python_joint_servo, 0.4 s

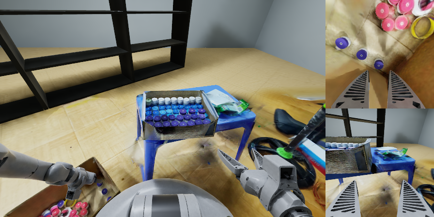R joints -128 4 9 -164 4 -18 5, 334 -275 535, 93 -4 -37, -2 -100 4, 118. L joints -13 51 140 -65 71 1 1, 433 421 89, 33 -6 -94, 18 98 0, 53. Base. Camera 42 22 970, 79 -3 -61, -2 -100 2
right.servo_j([-2.229, 0.063, 0.157, -2.858, 0.071, -0.310, 0.082])
right.gripper.move(0.118)
left.servo_j([-0.223, 0.883, 2.438, -1.127, 1.234, 0.012, 0.020])
left.gripper.move(0.053)
base.move(0.000, 0.000, 0.000)

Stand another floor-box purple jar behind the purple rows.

left.servo_j([-0.206, 0.865, 2.428, -1.094, 1.224, 0.013, 0.031])
left.gripper.move(0.055)
